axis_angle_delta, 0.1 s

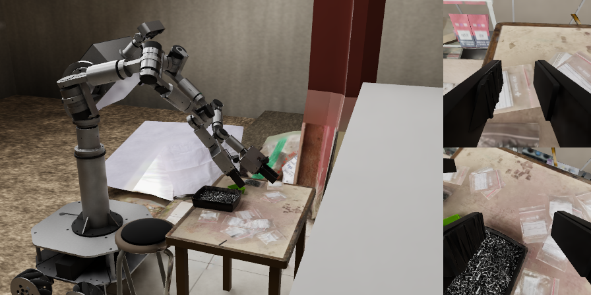R 552 -157 134, 52 26 -81, 46 -89 1, 72. L 630 97 47, 79 4 -61, 5 -100 0, 34. Camera 1024 -1686 848, -31 89 -34, 94 33 0

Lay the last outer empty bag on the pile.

right position: -0.1 0.3 0.1; rotation: 0.59 0.17 0.79 0.3; gripper: 7.2
left position: 0.8 -0.7 -0.4; rotation: -0.17 -0.08 0.98 0.6; gripper: 3.2
